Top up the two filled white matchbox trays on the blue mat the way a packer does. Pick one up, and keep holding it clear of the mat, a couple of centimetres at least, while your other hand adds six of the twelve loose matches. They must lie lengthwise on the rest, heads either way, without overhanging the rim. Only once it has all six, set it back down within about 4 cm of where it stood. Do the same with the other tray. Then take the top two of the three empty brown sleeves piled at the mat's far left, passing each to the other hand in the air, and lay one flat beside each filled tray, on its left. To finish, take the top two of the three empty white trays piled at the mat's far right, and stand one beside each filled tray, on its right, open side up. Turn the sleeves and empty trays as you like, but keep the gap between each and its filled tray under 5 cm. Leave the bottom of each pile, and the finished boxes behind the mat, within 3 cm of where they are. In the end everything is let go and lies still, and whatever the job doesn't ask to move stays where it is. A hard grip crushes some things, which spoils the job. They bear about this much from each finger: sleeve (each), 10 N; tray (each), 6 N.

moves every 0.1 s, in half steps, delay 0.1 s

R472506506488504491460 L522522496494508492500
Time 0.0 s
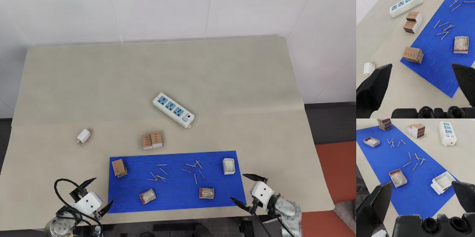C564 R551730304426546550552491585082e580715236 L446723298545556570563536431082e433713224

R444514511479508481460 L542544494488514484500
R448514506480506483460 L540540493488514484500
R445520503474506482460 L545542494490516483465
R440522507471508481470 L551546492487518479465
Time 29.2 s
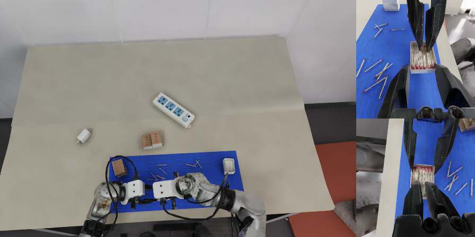C564 R490742299445583496483493598007e554704282 L486744298588547505507499400031e439720250

R500504493
R501502494
R500502497
hold
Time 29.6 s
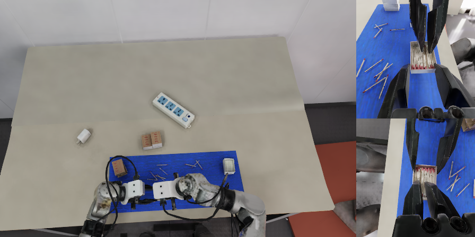C564 R490742298445583495482494598007e554704282 L486744298588547505507499400031e439720250

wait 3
R510490507498510501500
R519478513500522503500
R531476519501534504500
R537480523501542504500
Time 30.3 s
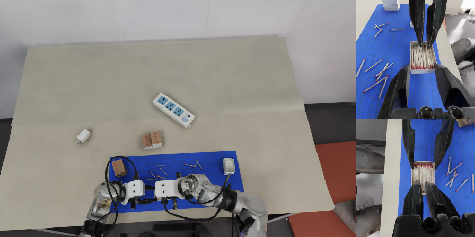C564 R492741299444583499490495599007e555705281 L486744298588547505507499400031e439720250

R541488525501546504506
R541492525501548504506
R543496525501548504500
R543498525502548503500
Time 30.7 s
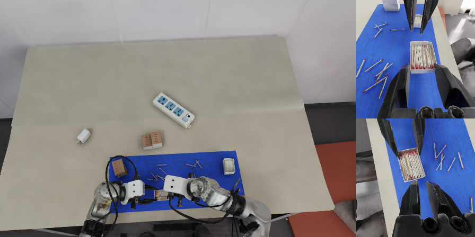C564 R499740302444582513517496598012e559709277 L486744298588547505507499400031e439720250

R539500523504546505500
R539502523504548505500
R542504524502548503500
R542506524502548503500e497528475
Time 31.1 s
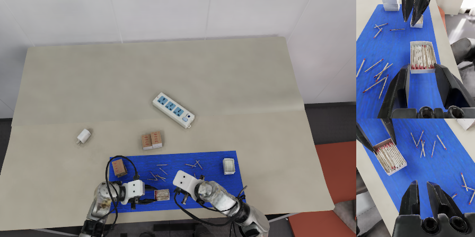C564 R506742306448580529545497589012e559716272 L486744298588547505507499400031e439720250

R543510521502546503500
R537514517499544506500
R535516517499544506500
R535518517498546504500
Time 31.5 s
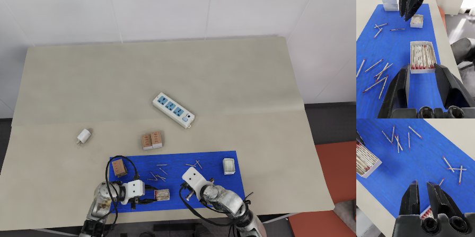C564 R513744309456578544569498573012e558722267 L486744298588547505507499400031e439720250

R531518515500542503500
R525518511500536503500
R522516509501528502500
R512508506501516502500e507502490
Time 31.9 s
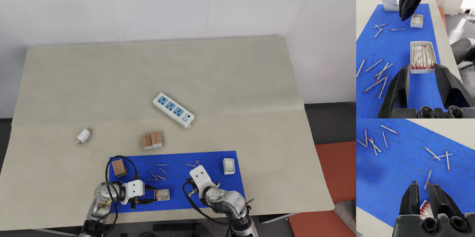C564 R518747311466578553584500553012e555726263 L486744298588547505507499400031e439720250

R509508506503514500500e514500492
R502512499500512503500
R496516498500514503500
R502516499498516501500
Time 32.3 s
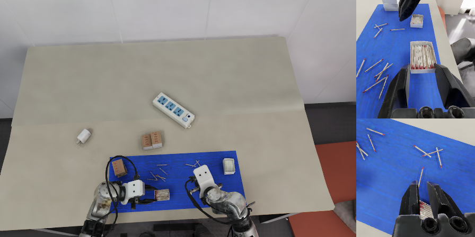C564 R521749313472577557590501544012e556727260 L486744298588547505507499400031e439720250

R503516500500516500500e507502490
R503510500502510499500e516496495
R496506495
R490502493
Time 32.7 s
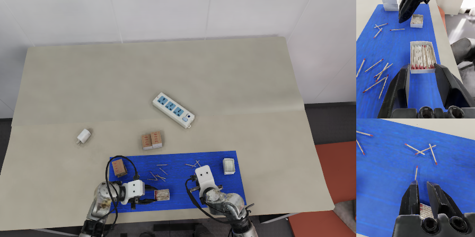C564 R522751314478577560594500535012e556727259 L486744298588547505507499400031e439720250

R494502495
R496502495
R496502495
R496502495
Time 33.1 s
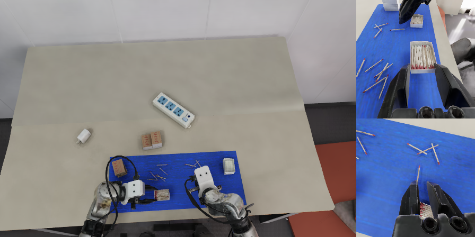C564 R522751313477577559594501535012e557727259 L486744298588547505507499400031e439720250

R496500498
hold
hold
hold
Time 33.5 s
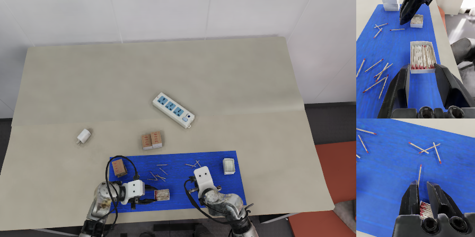C564 R521751313477577559593501536012e557727259 L486744298588547505507499400031e439720250

R495508506500502500500
R493514510
R495516514
R497514512
R497514510
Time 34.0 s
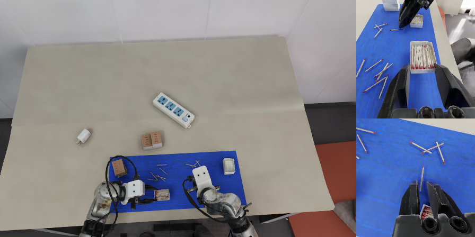C564 R520753314476578558593502536012e557727259 L486744298588547505507499400031e439720250

R500510507
R504510502
R506512498
R506512498
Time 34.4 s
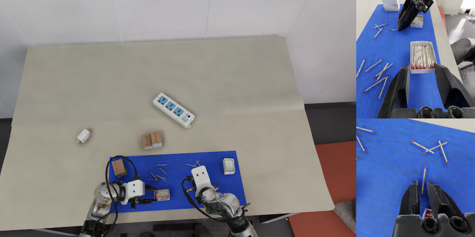C564 R519755314476577559593502536012e557727259 L486744298588547505507499400031e439720250

R506512498500502497495
R506514495498502497495
R505512494498502497495
R504512492496500498495
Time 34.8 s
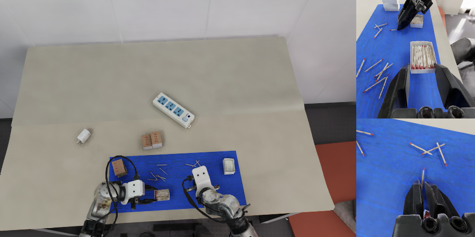C564 R520755315477576561594501534005e557727258 L486744298588547505507499400031e439720250

R504512492
R503512490
R501512492
R501510492
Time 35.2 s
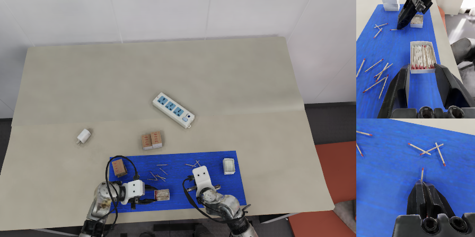C564 R520755315477576561594501534001e557727258 L486744298588547505507499400031e439720250

R501510492496498498509
R501510492
R501510492
R502510493
R502510493
R502510493
R502510493
R502510493
R502510493
R498488497496494498500
R494468499496488498500
R489460498499474498500
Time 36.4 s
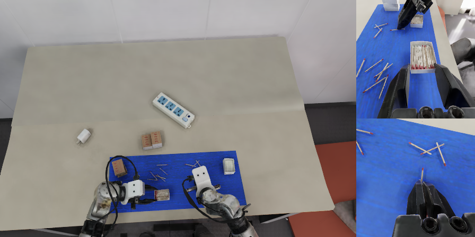C564 R520755314476577559593500537001e558727259 L486744298588547505507499400031e439720250

R485454503504464502500
R477460499504456502500
R469464495502454503500
R466468495504454502500e530448535
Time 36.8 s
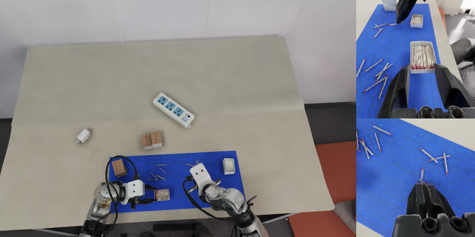C564 R517749314465578552583500556001e561721265 L486744298588547505507499400031e439720250

R469470498506456501500e528446534
R466472498506456501500
R463474497504456502500
R470474503506458501500
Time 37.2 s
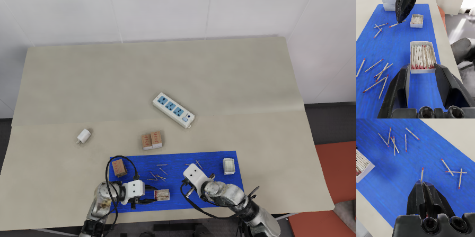C564 R511745311451578540563500578001e565713270 L486744298588547505507499400031e439720250

R471476504506458501500
R468478504507458502500
R468478504508456501500
R466478505508456501500
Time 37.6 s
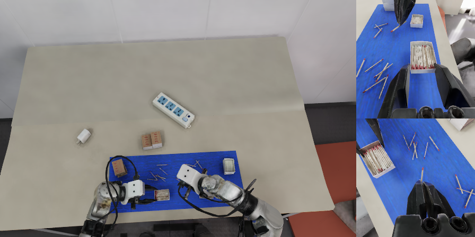C564 R506742309442578524539500592001e565706275 L486744298588547505507499400031e439720250

R468478506508456501500
R465478506510456503500
R462480503510456503500
R465480503510460503500
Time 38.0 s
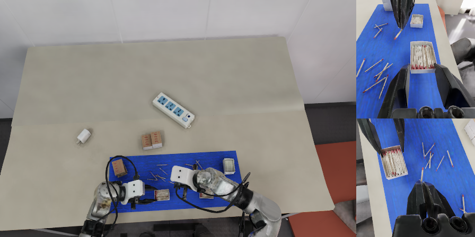C564 R500741308438578508512500599001e563702279 L486744298588547505507499400031e439720250

R469482505510464503500
R473482507510470503500
R481482511508482504500
R485482511508486504500
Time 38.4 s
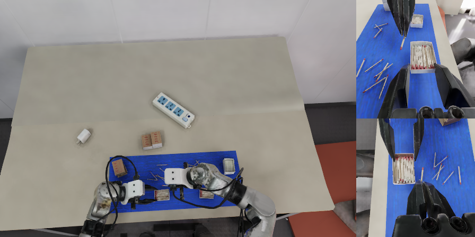C564 R495741306437578495491499600001e559700281 L486744298588547505507499400031e439720250

R483482510508484504500
R479482508511480505500
R479484508510480503500
R482484509508484504500
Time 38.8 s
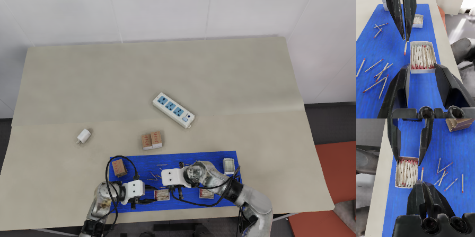C564 R493741305438578489481499598001e557700282 L486744298588547505507499400031e439720250

R487482512508492504500
R493482515508498504500
R493480515508500504500
R493480515508500504500
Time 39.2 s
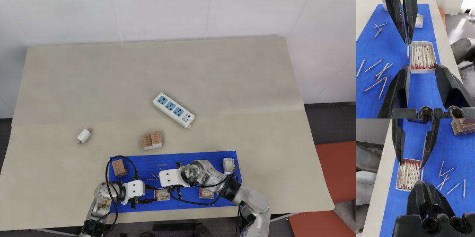C564 R492741304439578486476499597001e555699283 L486744298588547505507499400031e439720250

R493480515509500506500
R494484512506500505500
R497490510
R499494506
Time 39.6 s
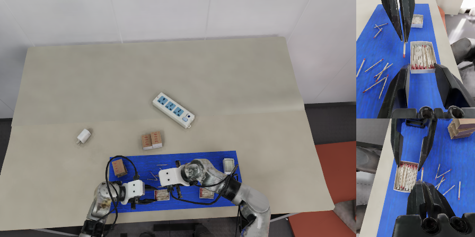C564 R491739306438577487475496597001e555699283 L486744298588547505507499400031e439720250

R500498503
hold
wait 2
R498504487
R497506475
